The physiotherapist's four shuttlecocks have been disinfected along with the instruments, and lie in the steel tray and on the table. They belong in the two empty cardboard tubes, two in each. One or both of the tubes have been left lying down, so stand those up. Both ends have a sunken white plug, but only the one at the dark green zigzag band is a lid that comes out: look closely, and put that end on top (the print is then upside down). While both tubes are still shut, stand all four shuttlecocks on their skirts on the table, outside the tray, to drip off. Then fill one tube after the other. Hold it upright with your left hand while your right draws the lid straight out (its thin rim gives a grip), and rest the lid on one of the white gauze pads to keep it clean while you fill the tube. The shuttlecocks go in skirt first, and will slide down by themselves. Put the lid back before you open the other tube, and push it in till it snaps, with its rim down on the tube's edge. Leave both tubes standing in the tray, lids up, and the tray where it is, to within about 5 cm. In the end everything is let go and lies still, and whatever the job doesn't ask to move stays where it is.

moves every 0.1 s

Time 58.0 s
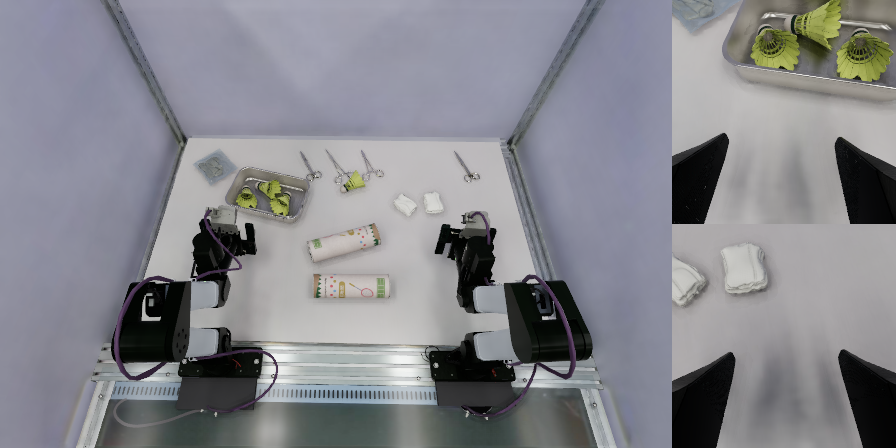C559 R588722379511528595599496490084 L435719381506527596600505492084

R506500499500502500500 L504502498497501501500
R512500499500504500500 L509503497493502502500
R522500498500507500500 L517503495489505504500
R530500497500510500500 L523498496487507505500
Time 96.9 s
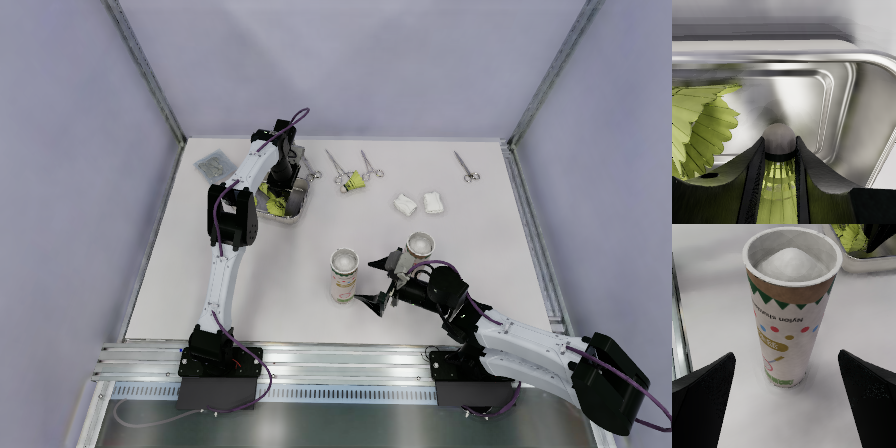C559 R518702335409512540540496592083 L463733416505598517596500470021

L501460506508500498500
L501463506508500498500
L500469503507500499500
L500472501506500499500
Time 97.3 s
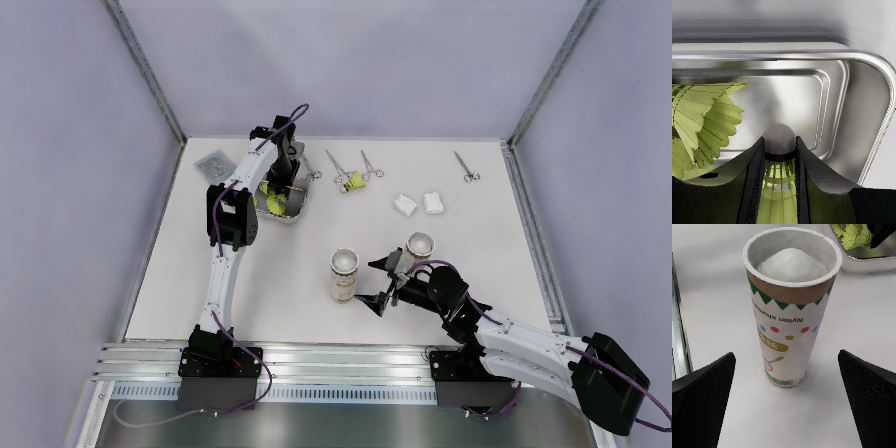C559 R518701335409512540540496592083 L464730417505598520596501471021

L500472501505500499500
L500473501505500499500
L500474501505500499500
L500475502505500499500
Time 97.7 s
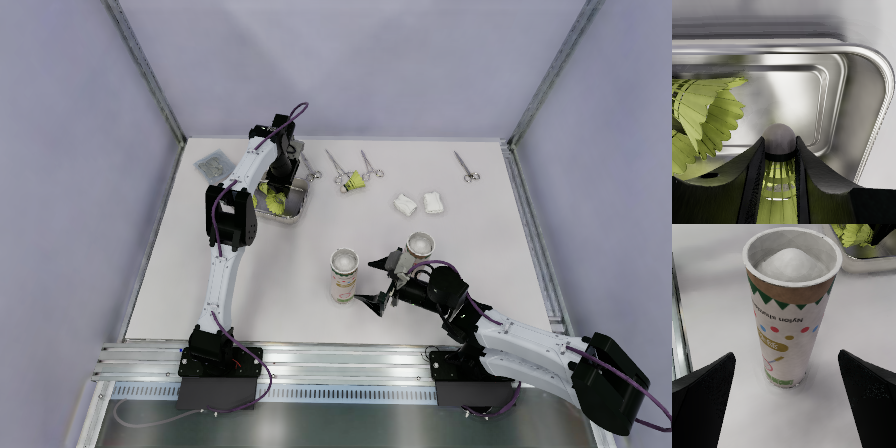C559 R518701335409512540540496592083 L464727417506598521596501471021

L500479502505500499500
L499489501
hold
L499509499
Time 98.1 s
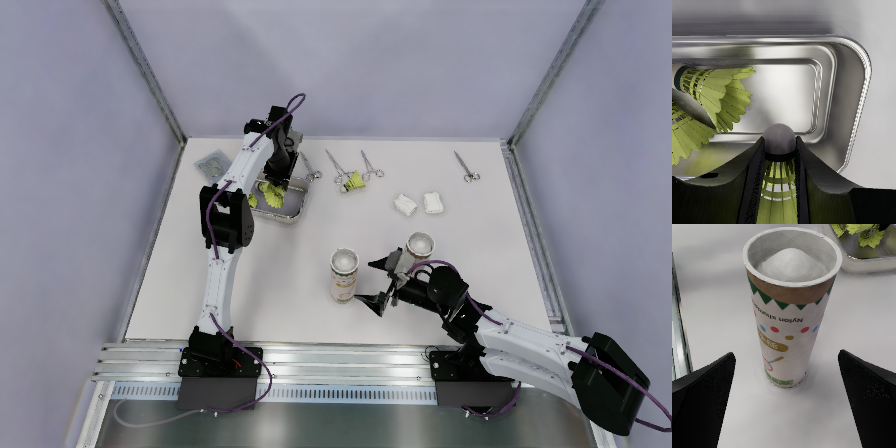C559 R518701335409512540540496592083 L464721417507596526596501471021

L499511499
L500509501
L500506502
L500505503
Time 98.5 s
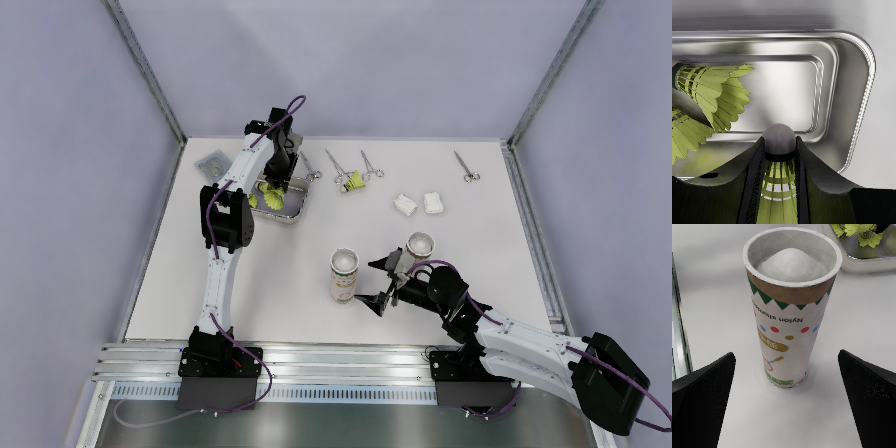C559 R518701335409512540540496592083 L463722417507597525596501470021

L500505503
L500505502
L500505502
L500505501
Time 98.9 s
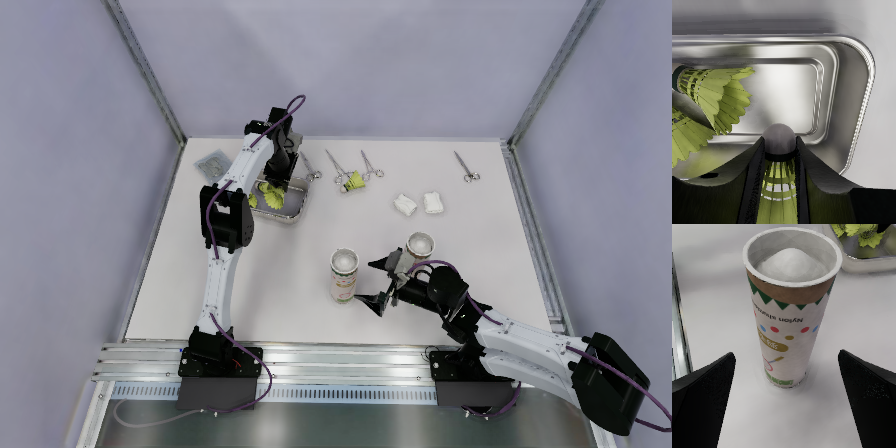C559 R518701335409512540540496592083 L463722417507596525596501471021

L500505500
L500505500
L500503500
hold
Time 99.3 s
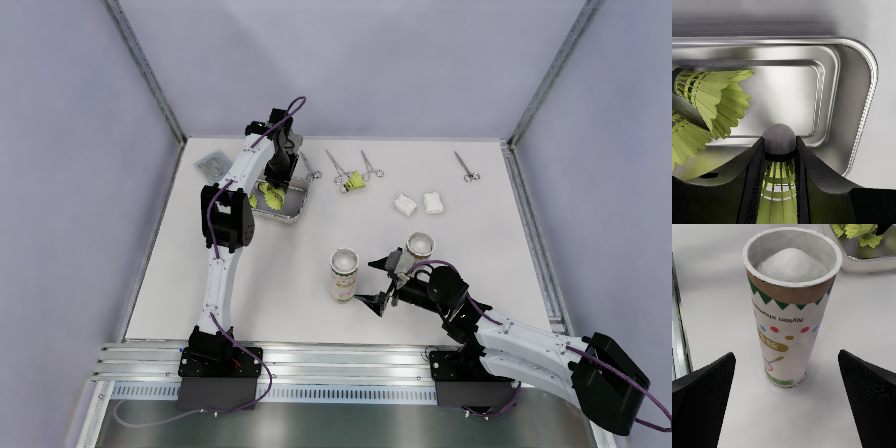C559 R518701335409512540540496592083 L463723417507597525596501471021

hold
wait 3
L504495502503501499500
L509492504506501499500
L518486507513502497500
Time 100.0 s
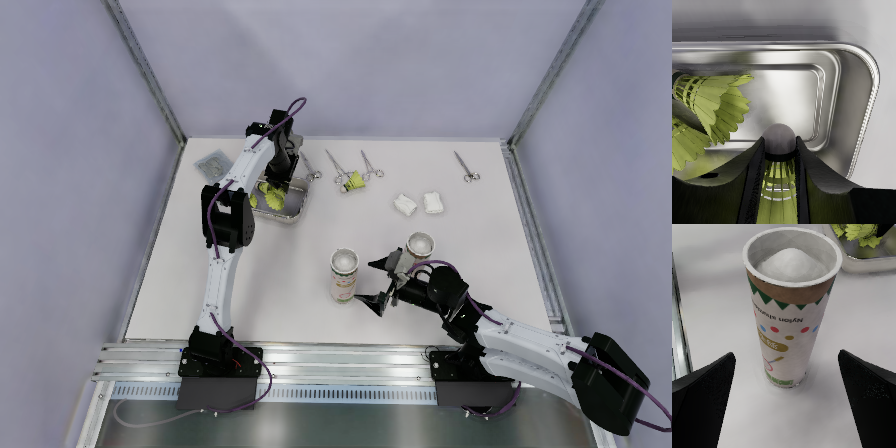C559 R518701335409512540540496592083 L464725418507597525596501470021

L524478509518503495500
L534461512525504493500
L544443519533506490500
L549436521536506489500
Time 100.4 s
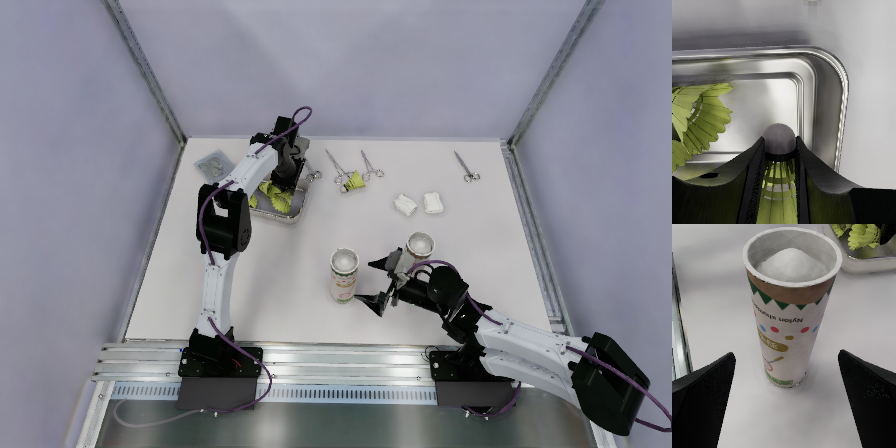C559 R518701335409512540540496592083 L470723417512592537594502466021

L549438520536506488500
L549441518535505487500
L549444515534505486500
L549445512534505485500
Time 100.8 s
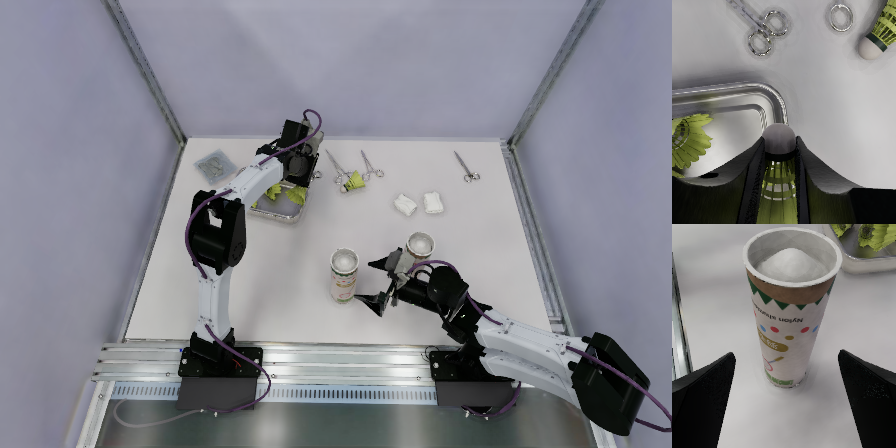C559 R518701335409512540540496592083 L483714419523578558591503459021

L551443511534505484500
L551443510535505483500
L552444508535505481500
L552448506534506480500
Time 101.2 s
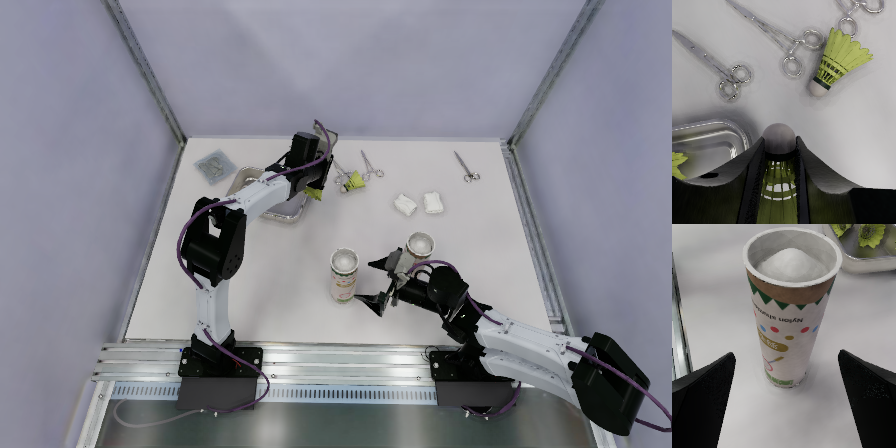C559 R518701335409512540540496592083 L496710419535560572588504454021

L551451504534506480500
L550453504533506479500
L549454502533506478500
L548458501532506477500
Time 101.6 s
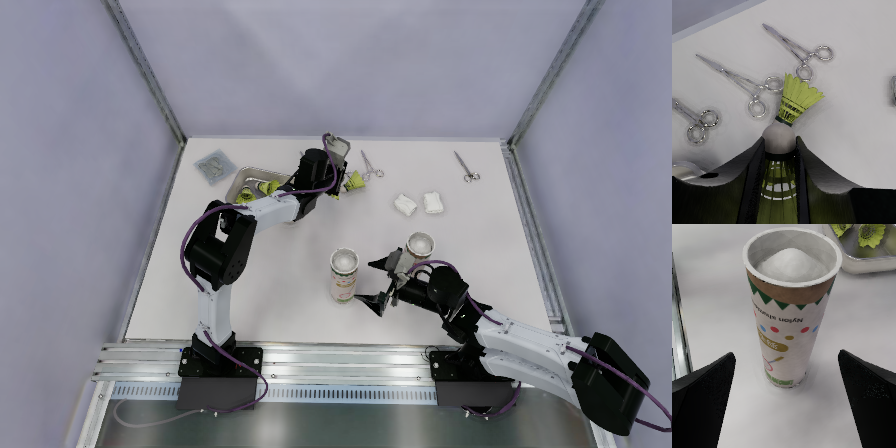C559 R518701335409512540540496592083 L508706419547536580585504448021

L547466499530506477500
L547480497527506478500
L545490494525507479500
L544496492523507480500
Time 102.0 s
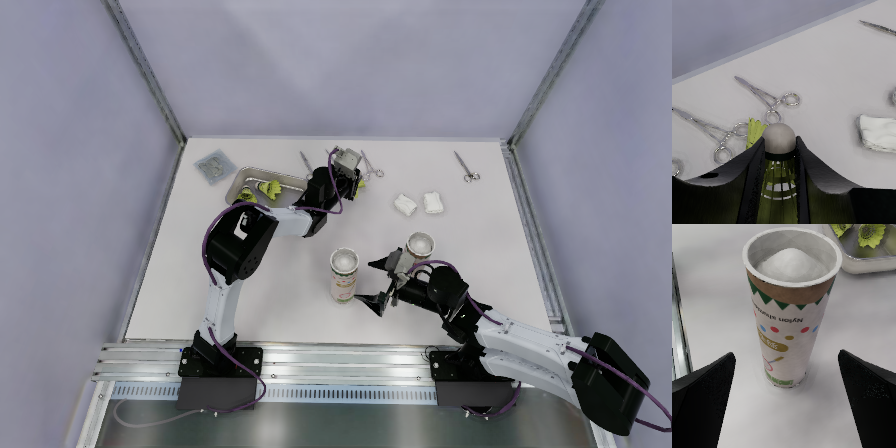C559 R518701335409512540540496592083 L521708419556511582582504443021

L543496491521507480500
L531489491517506484500
L525488493514504486500
L520484497512503487500
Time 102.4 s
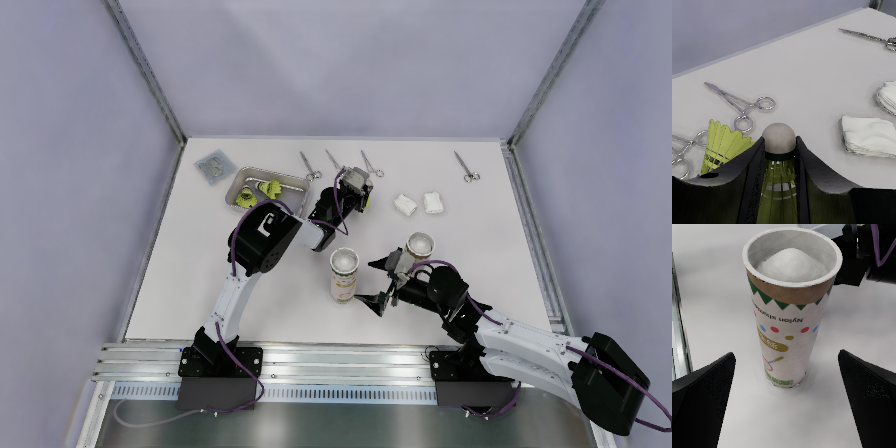C559 R518701335409512540540496592083 L529716418560499580580503440021

L518490498510502488500
L517504496507503491500
L513507494504502494500
L511502494504502494500
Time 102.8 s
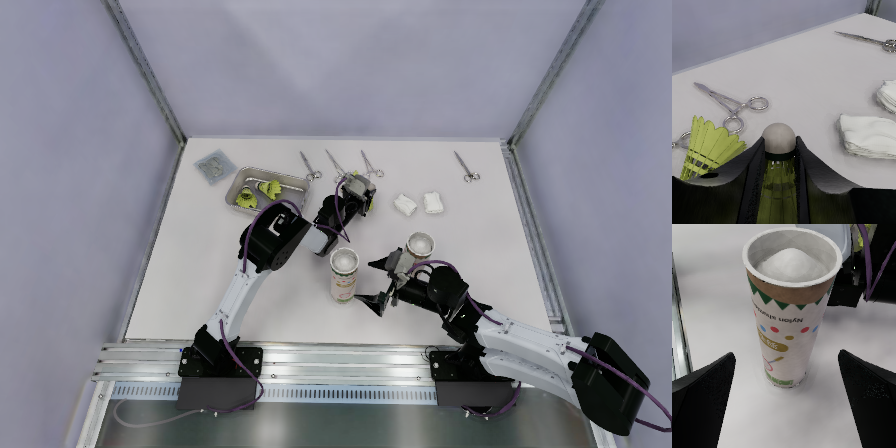C559 R518701335409512540540496592083 L531721418561495579579503439021

L509493495505502494500
L509494496504502494500
L509498495503502495500
L509502495502502496500
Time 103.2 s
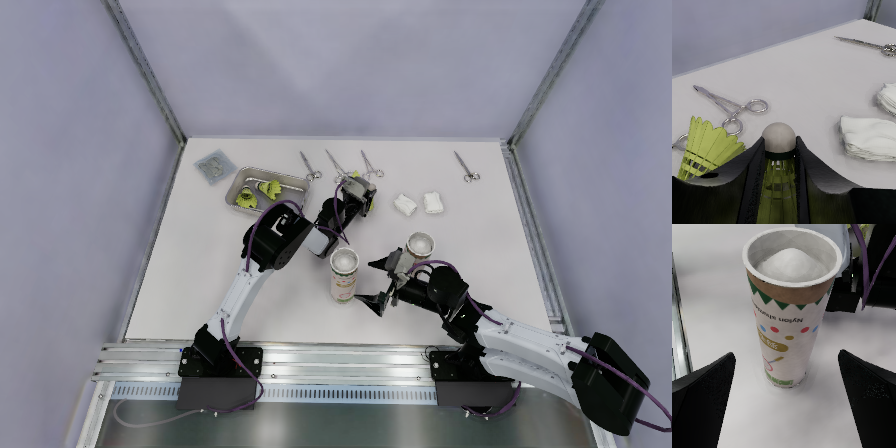C559 R518701335409512540540496592083 L531722418561491579579503439021

L508502494501502497500
L508501494500502497500
L505501491
L503501488
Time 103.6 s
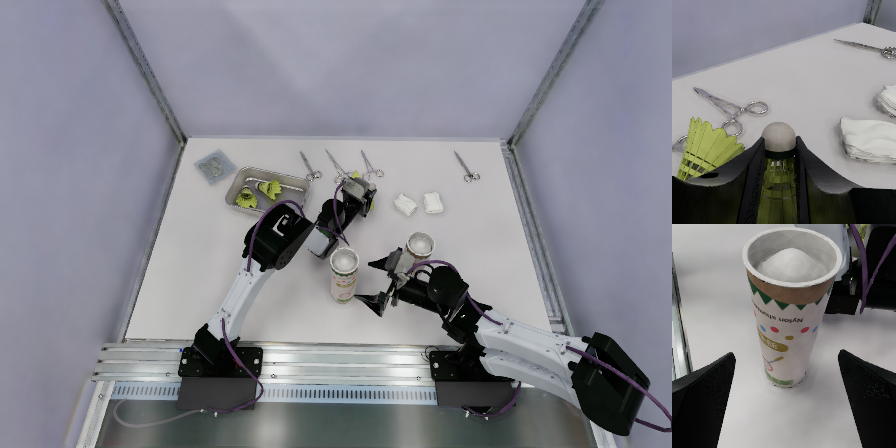C559 R518701335409512540540496592083 L532722419561489579579503439021

L501501485500502497500
L499501483500502497500
L498501482500502497500
L498500482
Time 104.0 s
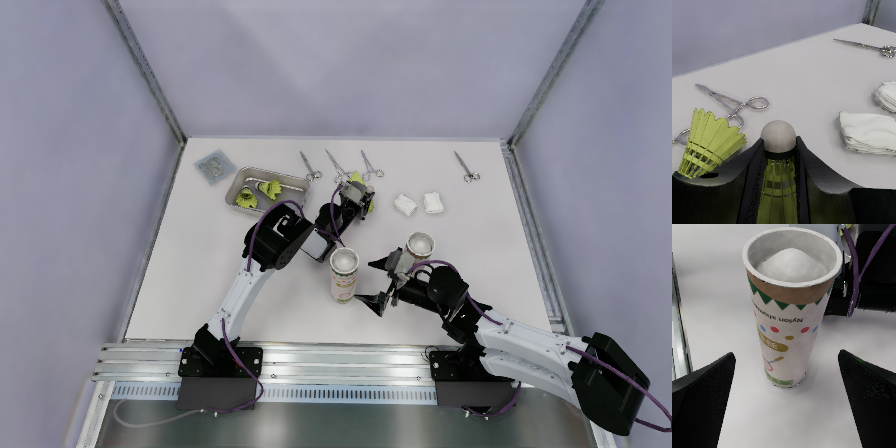C559 R518701335409512540540496592083 L530723416560488579579503439021

L500498484
L501498485
L501499486498502499500
L501499486
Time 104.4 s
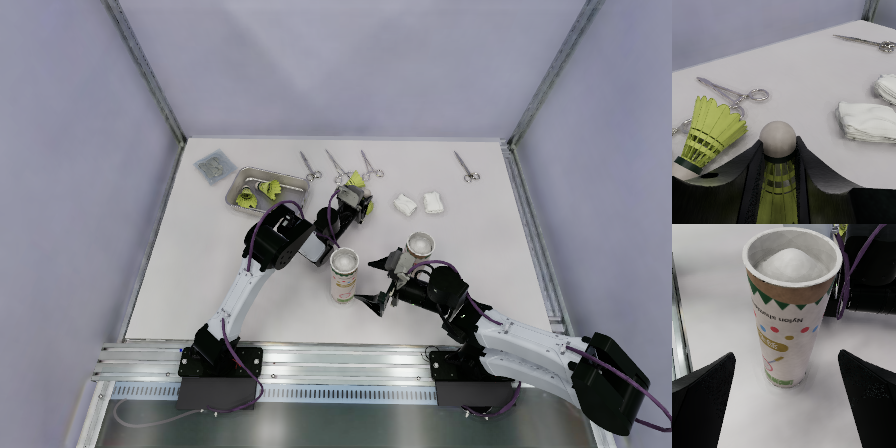C559 R518701335409512540540496592083 L528725414560488579579503439021

L501499486
L503497488
L504495490
L505495491
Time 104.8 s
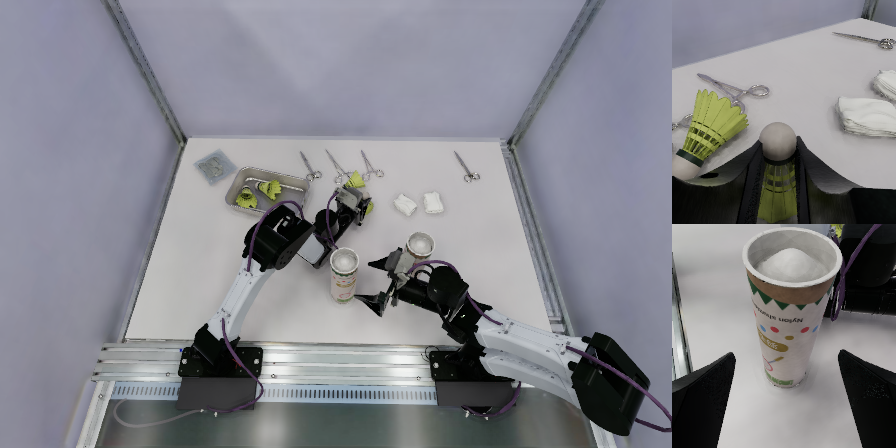C559 R518701335409512540540496592083 L528725413560488579579503439021

L505495491
L505495491
L505495491
L505495492
L505496494
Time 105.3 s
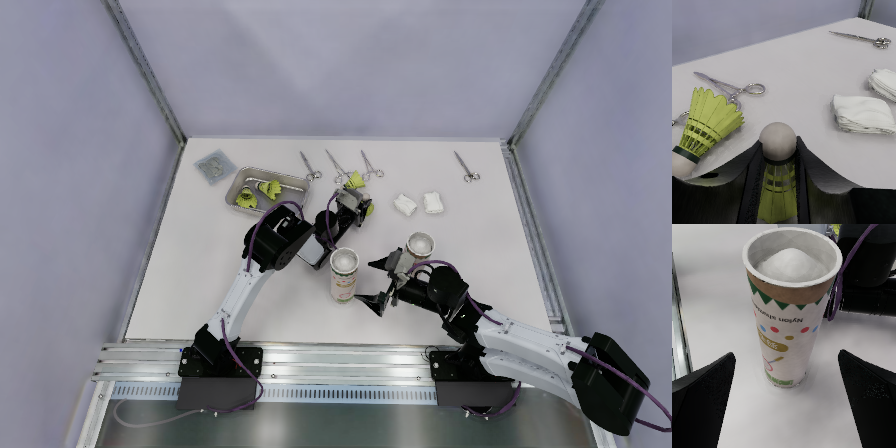C559 R518701335409512540540496592083 L528725412561488578579502438021

L504496497
L501496500
L500496501
L499496501
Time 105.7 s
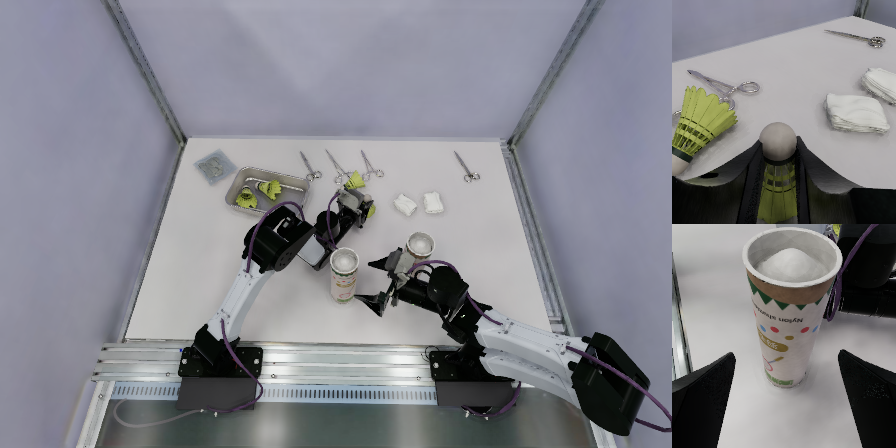C559 R518701335409512540540496592083 L529725411562489578578501438021

L499496501
L499496501
L499497501
L499497501
L499497501
L499497501
L499497501
L500497501
L499497501
L499497501
L499497501501499500540
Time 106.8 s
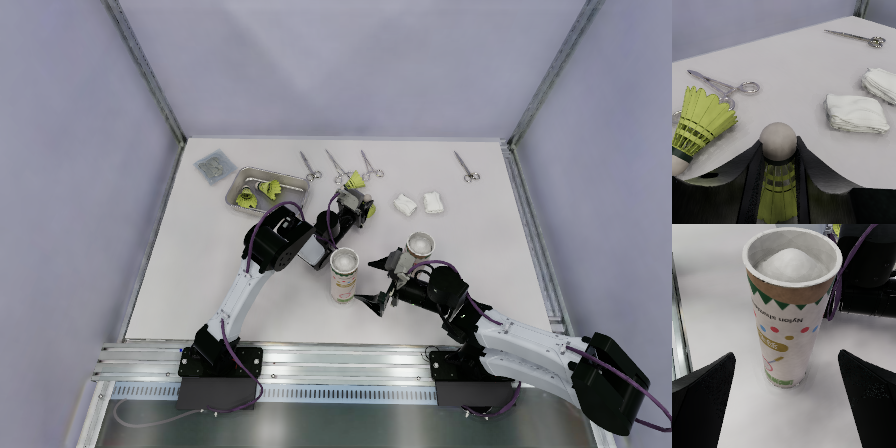C559 R518701335409512540540496592083 L529725411562489578578500438025

L500497501501499500540
L500498501500499500531
L500498501
L500498500
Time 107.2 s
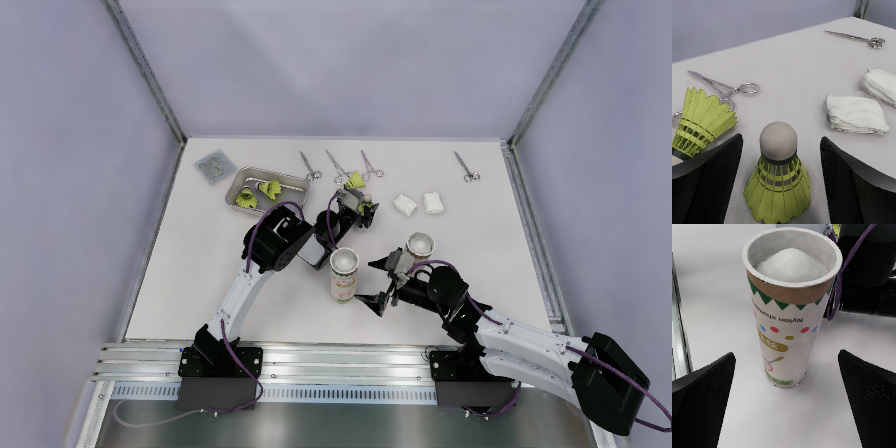C559 R518701335409512540540496592083 L529725411562489578578500438061

hold
hold
L497496497
L495490494
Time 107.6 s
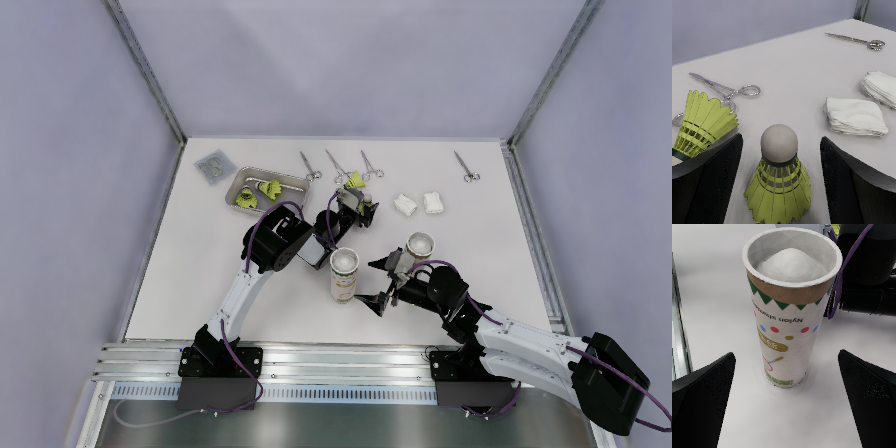C559 R518701335409512540540496592083 L529724410562489578578500438061

L491481488
L489473486
L487480488496499503500
L487491492492498505500
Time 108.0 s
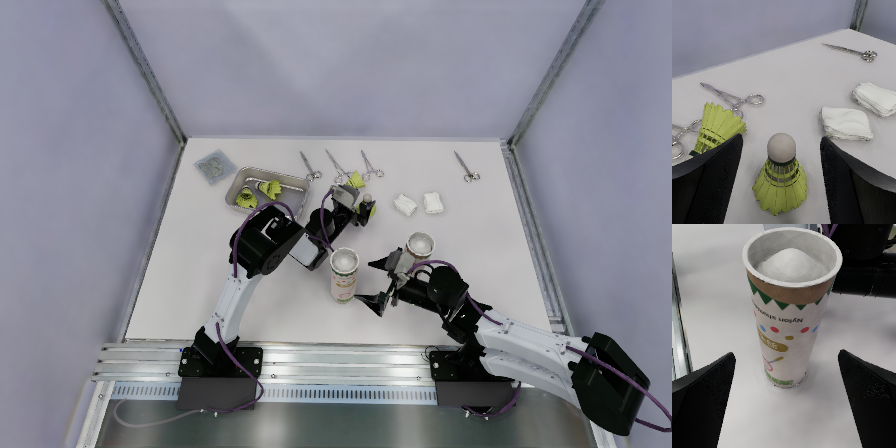C559 R518701335409512540540496592083 L525716407561488578579500438061

L486500498486496508500
L485506500482495511500
L481501503479494511500
L477494503478495510500
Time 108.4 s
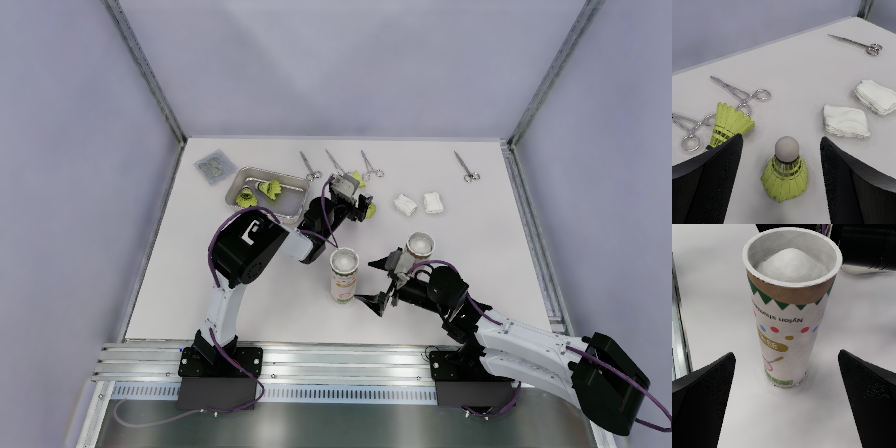C559 R518701335409512540540496592083 L522708405559501580580499441061

L466499505478494508500
L456506508478494507500
L455514509479494506500
L455523506479494506495
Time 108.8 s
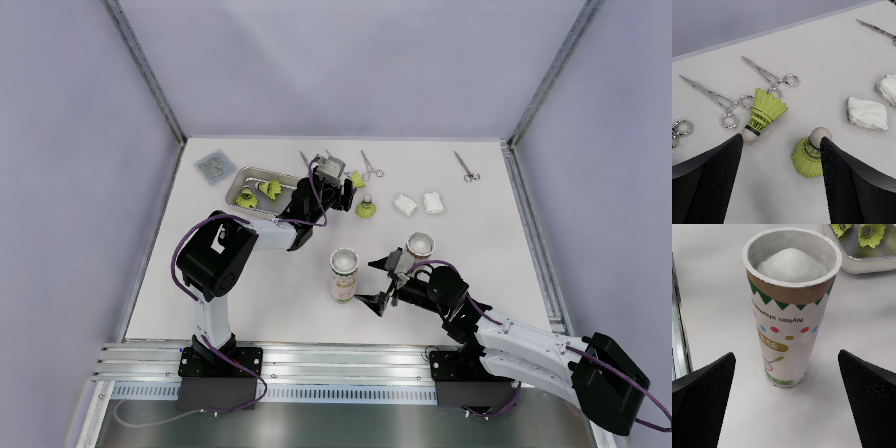C559 R518701335409512540540496592083 L509703408552517584586495449061

L458525502479495506495
L457525501479495505500
L466521499483497504500
L464519501483495503500
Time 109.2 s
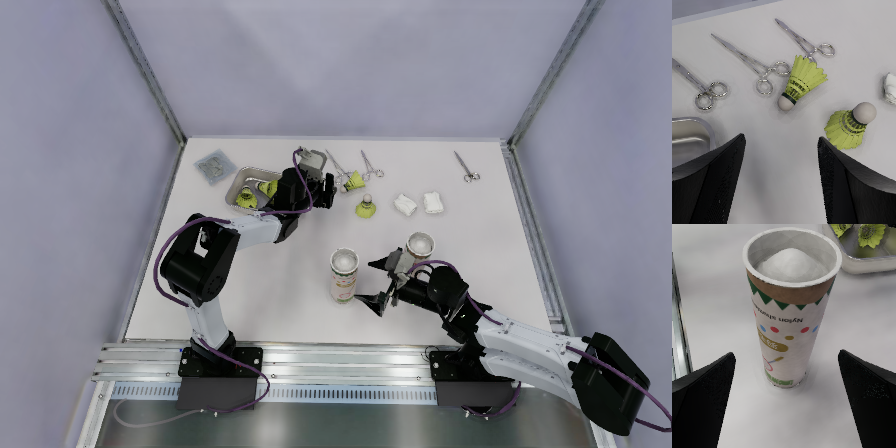C559 R518701335409512540540496592083 L497706409545531584589492455057

L464516501483495503500
L459514503482493503500
L455509505481491503495
L453507506481489503495
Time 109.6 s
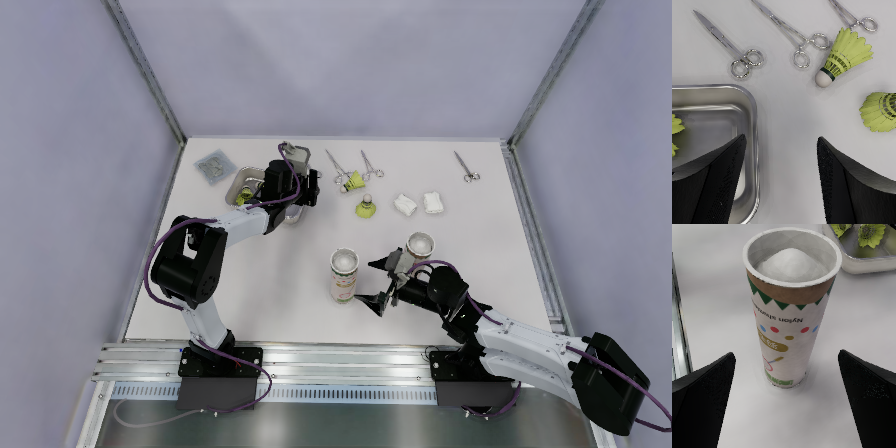C559 R518701335409512540540496592083 L483709410535546582594490466054

L461508503482491502500
L461510501480490503500
L459512499477489503500
L467510499481491503500
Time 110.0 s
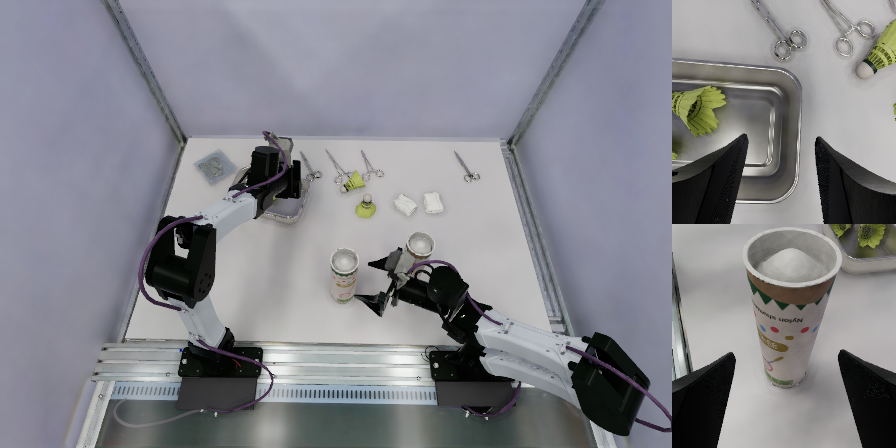C559 R518701335409512540540496592083 L471708412524558578597489478052

L463514499479489503500
L459522496475488505500
L453525498471485506494
L448527499469484507494
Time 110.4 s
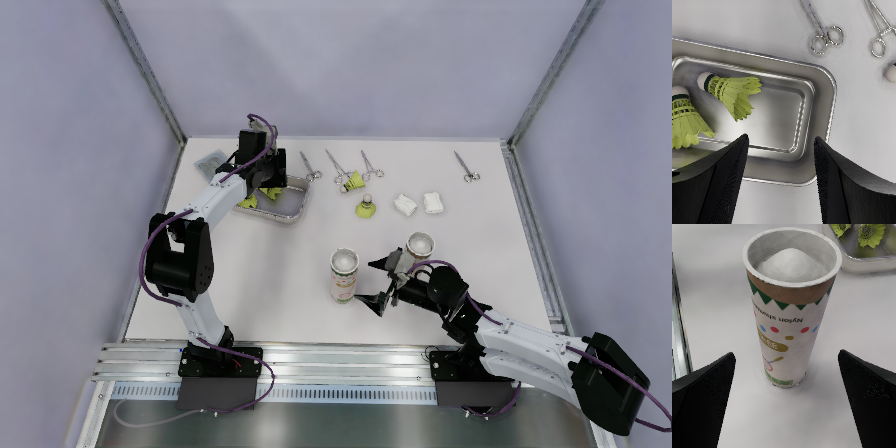C559 R518701335409512540540496592083 L460705415515569571599489490049

L448534496467483507493
L450537492466483506500
L454542491465483506500
L457544490466483505500
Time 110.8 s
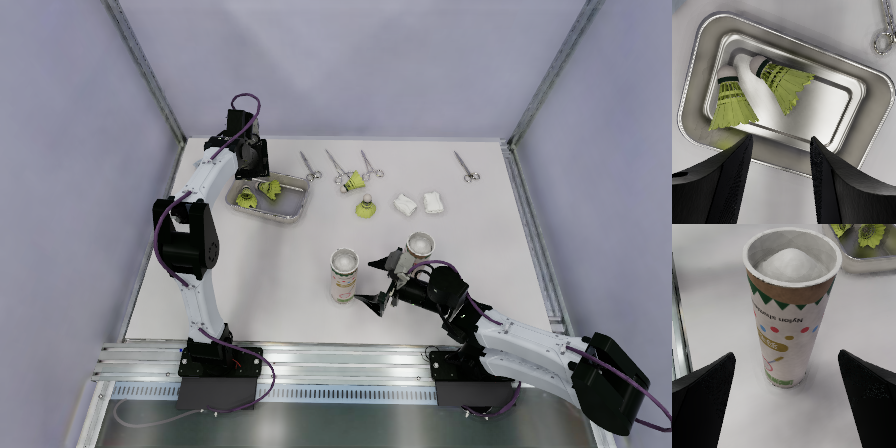C559 R518701335409512540540496592083 L448707418502582557600493506044

L469541487472487504500
L474541487475490502500
L479538489479491501500
L480533497483492501500
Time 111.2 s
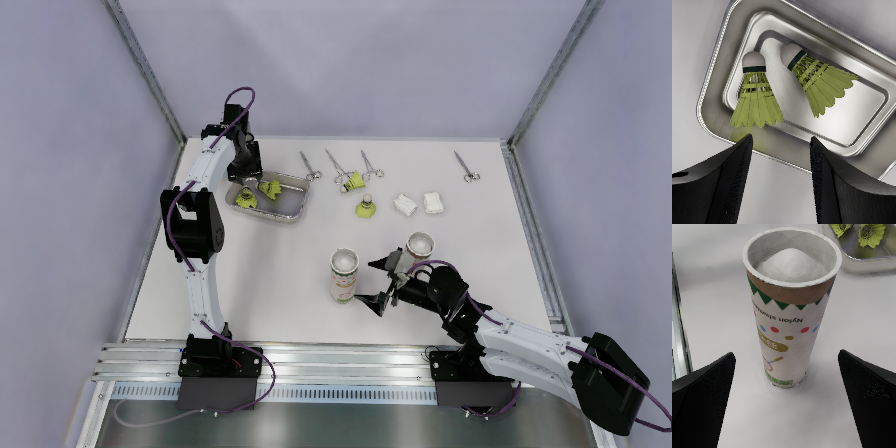C559 R518701335409512540540496592083 L440713419495591540598498517044

L481533498484492501500
L483531497486494501495
L487528497489495501495
L489526497490496500500
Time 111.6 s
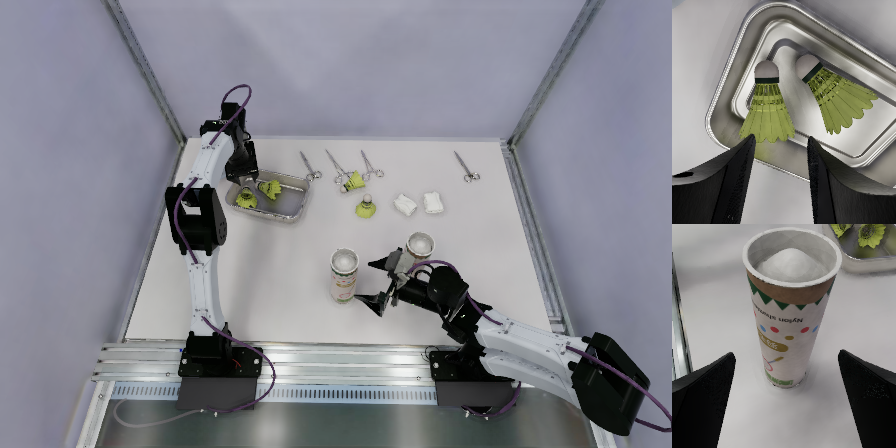C559 R518701335409512540540496592083 L436717420493594534598500521040

L490524498491496500500
L489524502492496500500
L489526501492496500500
L490526498492496500500
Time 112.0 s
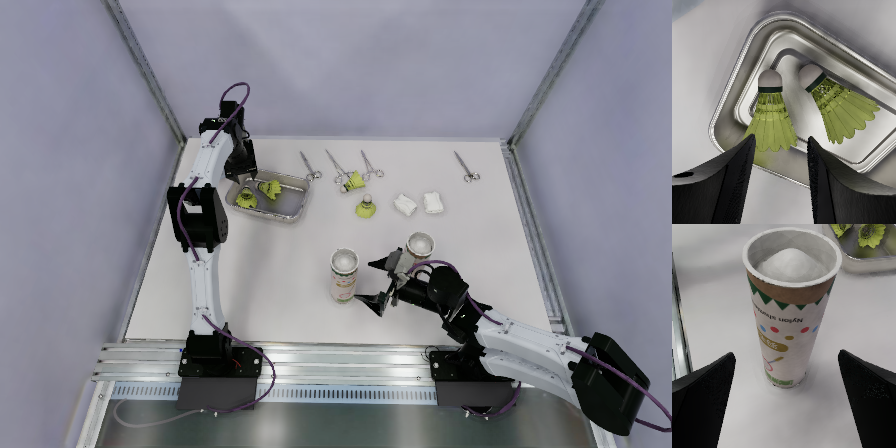C559 R518701335409512540540496592083 L435717422493594534597500522040

L492525495492497500500
L493523494492497500500
L494521494493497500500
L494521495493497500500
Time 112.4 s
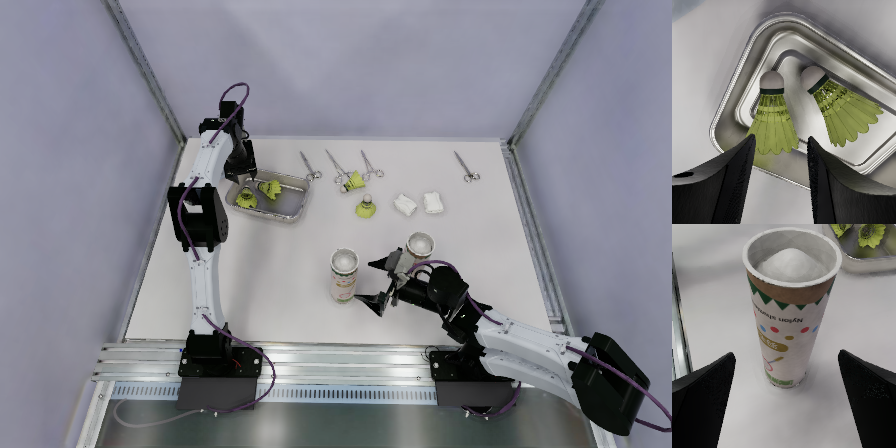C559 R518701335409512540540496592083 L435718423492594533597500523040

L494522495493497500500
L495520495494498500500
L496515495495498500500
L498505497
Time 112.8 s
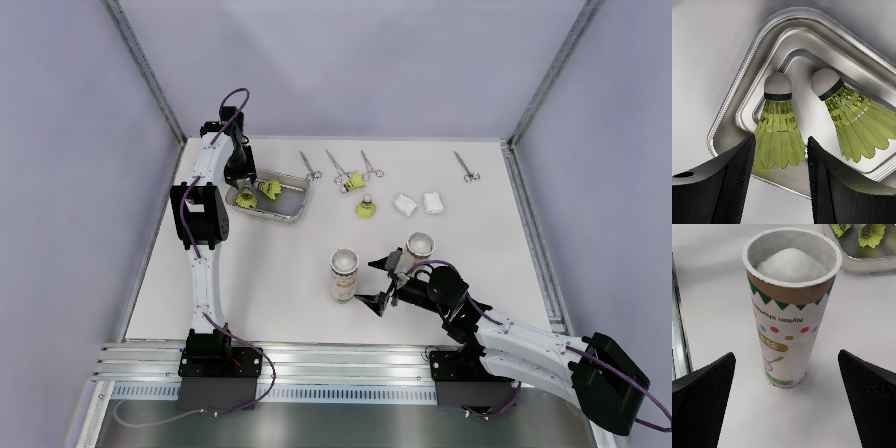C559 R518701335409512540540496592083 L433723422492596528597501525040

hold
hold
L501498501
L501498501
L500498501
L501498501
L501498501
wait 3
L498502503501501503500
L496505505501502505500
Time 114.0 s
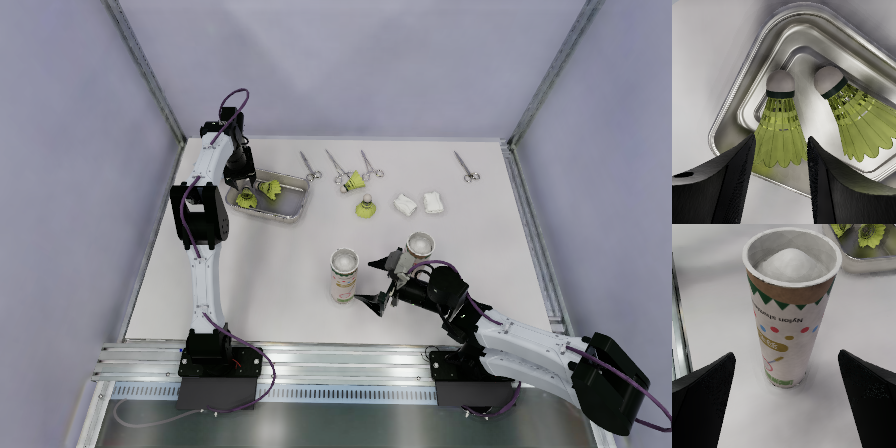C559 R518701335409512540540496592083 L433724421491596527597501526040

L494511508502504509500
L492516512502505511500
L496521512502506510495
L501526510500506508495
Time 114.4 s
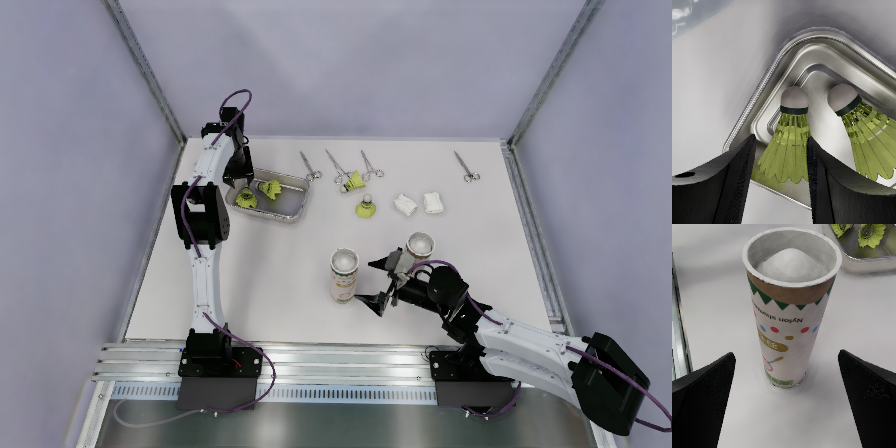C559 R518701335409512540540496592083 L429725423484594529596509525037

L504526508500505505500
L504525507500504503500
L502526504499503502500
L500527502497503502500
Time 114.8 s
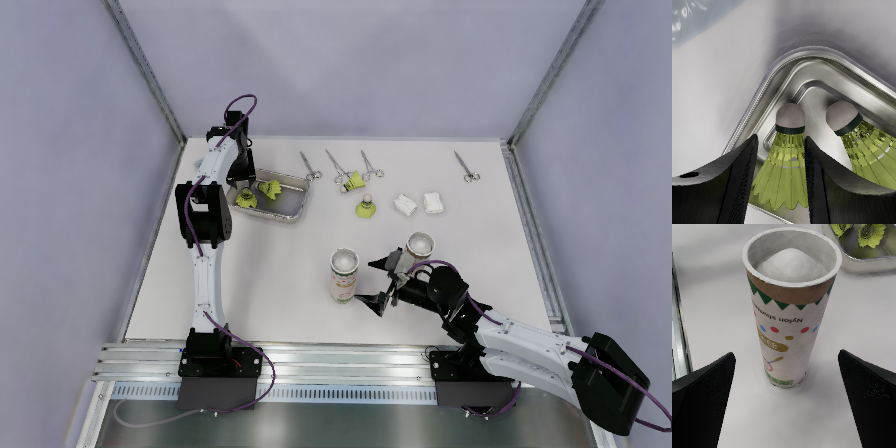C559 R518701335409512540540496592083 L430729426482593531597511524036

L501524500497503502500
L501520499497503501500
L502513500499503501500
L502509500
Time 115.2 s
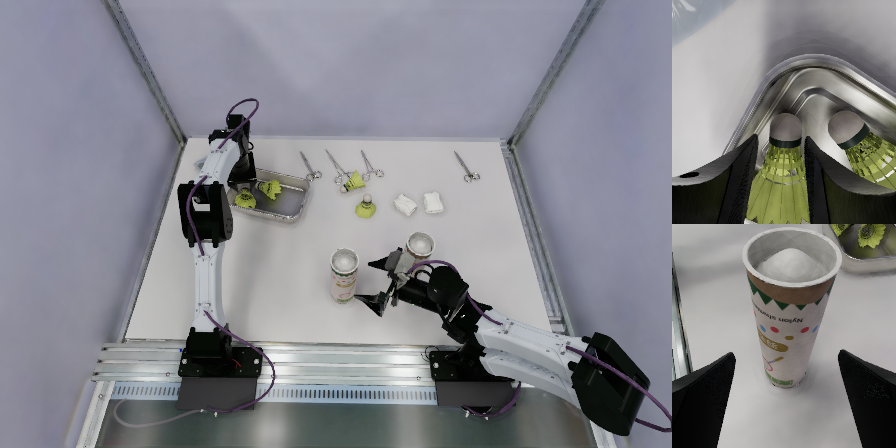C559 R518701335409512540540496592083 L429733426482594529597512523036

L502509499499502501484
L502508499499502501484
L502506499499502501489
L502505499
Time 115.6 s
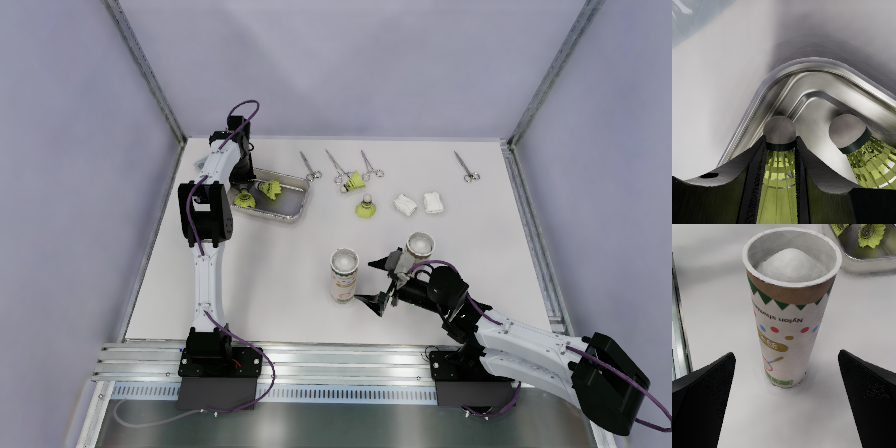C559 R518701335409512540540496592083 L429734426482594529597512522021

L502505499
L502503499
L502499497
L503495495
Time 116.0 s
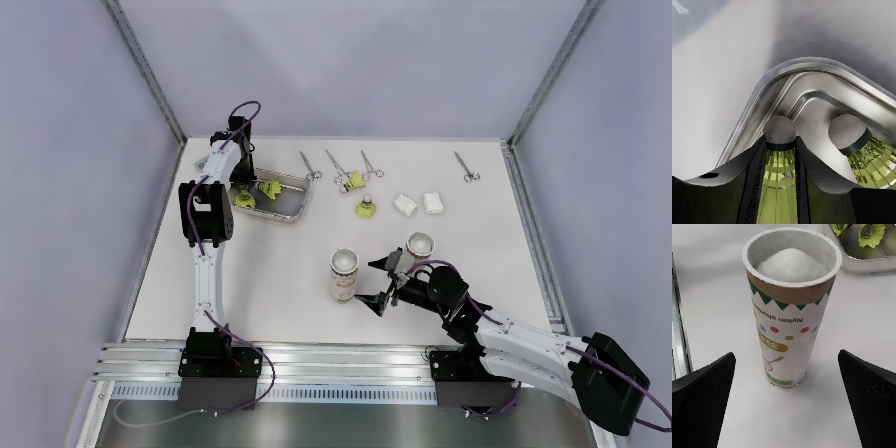C559 R518701335409512540540496592083 L430735425481594529597513521021

L503488490497500500500
L504479486497499500500
L505469485
L506461485
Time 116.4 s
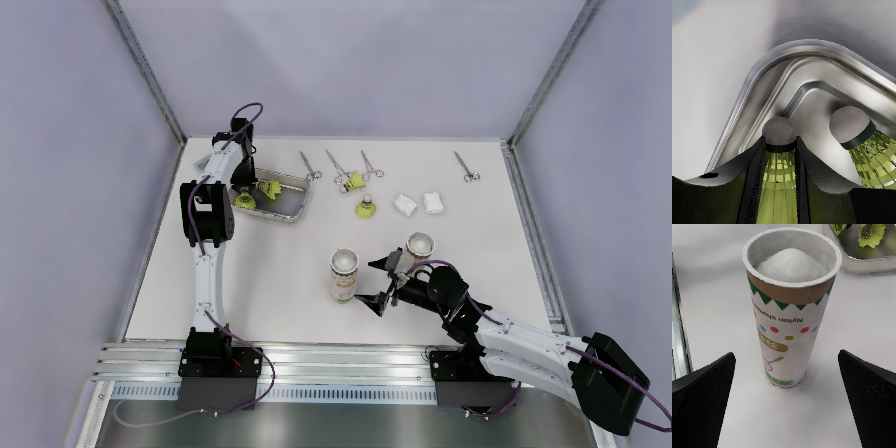C559 R518701335409512540540496592083 L430735423480595525597515520021

L506454490501499499500
L505447496505499498500
L503450500506499498500
L502456500506499498500
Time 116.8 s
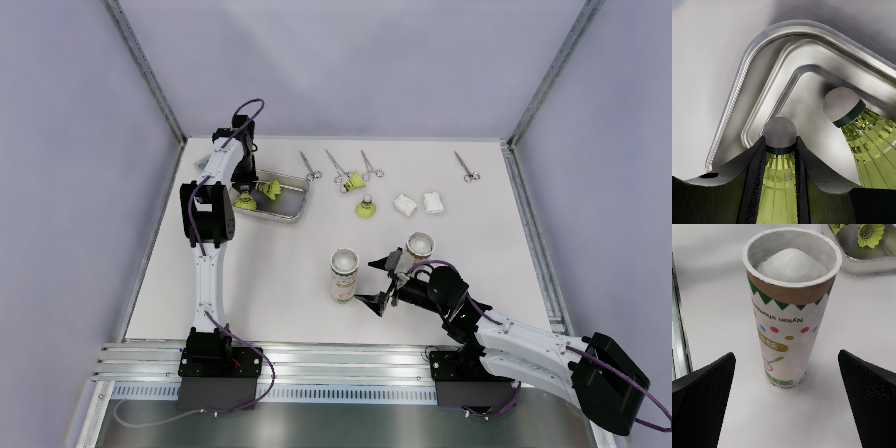C559 R518701335409512540540496592083 L432731421481595524597515519021

L502462500506498498500
L501467499505498498500
L501468499505498498500
L501468499505498498500
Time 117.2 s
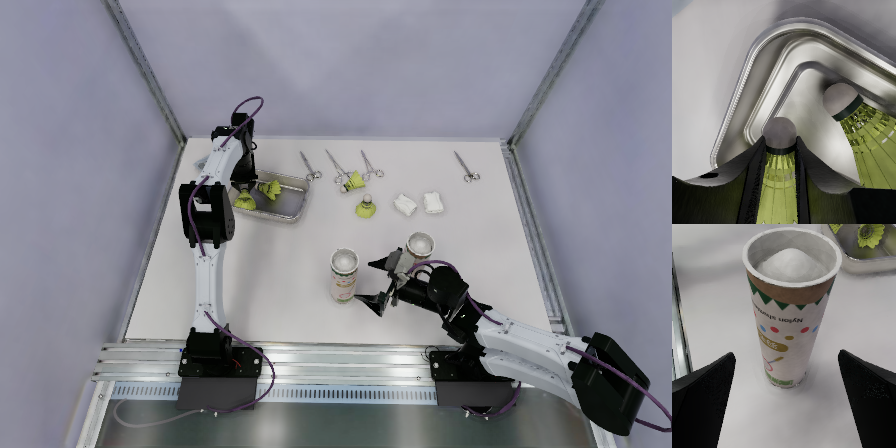C559 R518701335409512540540496592083 L432728421481595525597515519021

L501470500505499498500
L502478501504499499500
L501490501
L501502501
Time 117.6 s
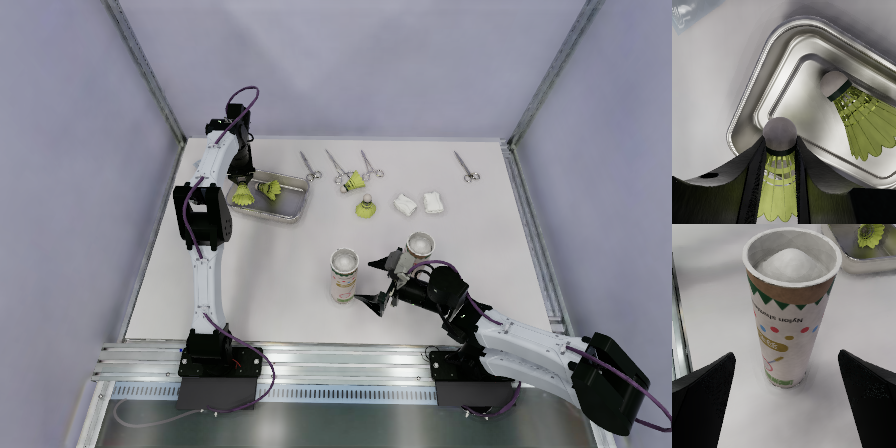C559 R518701335409512540540496592083 L432720422481594530597513521021

L501508500
L501508500
L501507500
L500507500
L500507500
L500507500
L500507500
L500507500
L500507500
L505503501501502498500
L511500501504503497500
L522492502509506495500
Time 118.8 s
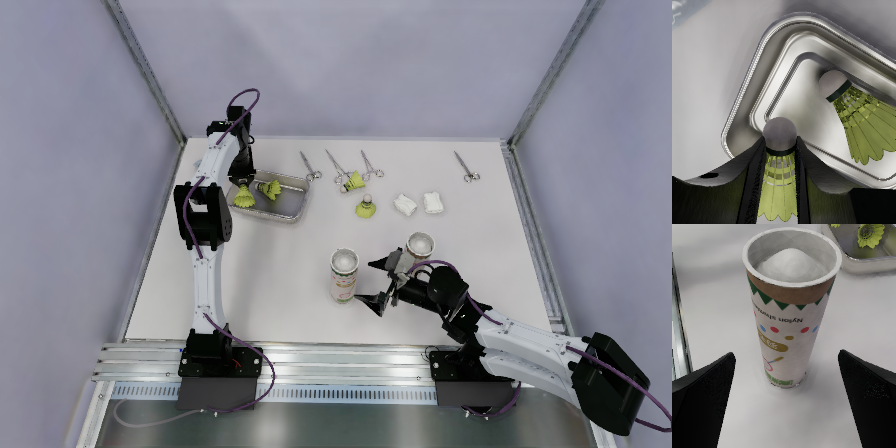C559 R518701335409512540540496592083 L433724421482594528597512520021

L531478503514509492500
L541455506522512490500
L546439510528514488500
L548436511530515487500
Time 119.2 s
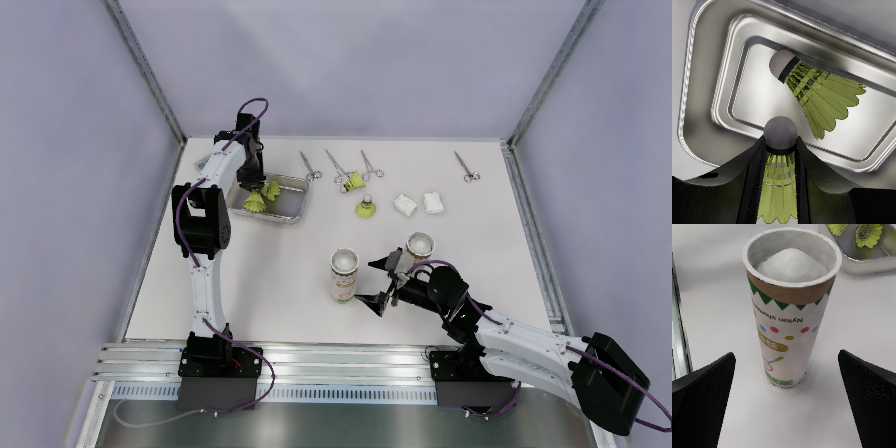C559 R518701335409512540540496592083 L442722417491593535599504513021

L549440512530516487500
L548449510528517487500
L548456506526517488500
L539461506523514490500
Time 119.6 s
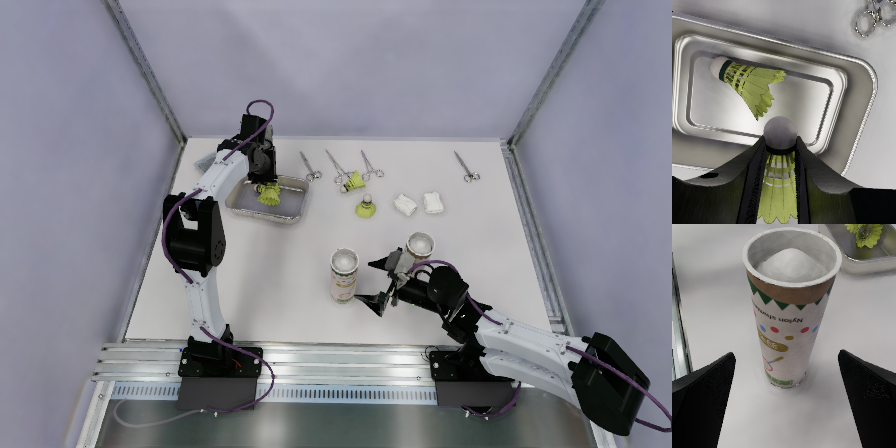C559 R518701335409512540540496592083 L456712417508584553600491499021

L540460505523514490500
L542458504525514489500
L537461503522513491500
L542461501523514490500
